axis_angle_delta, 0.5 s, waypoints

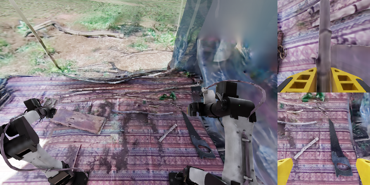R 274 -376 308, 49 1 -87, 1 -100 0, 94. L 411 595 73, 63 22 -74, -9 -93 -35, 16. Camera -50 -60 838, 64 1 -77, 1 -100 0

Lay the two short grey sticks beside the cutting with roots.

right position: 0.0 0.0 0.0
left position: 3.3 14.2 -2.4; rotation: 0.40 -0.65 -0.65 4.2; gripper: 0.0
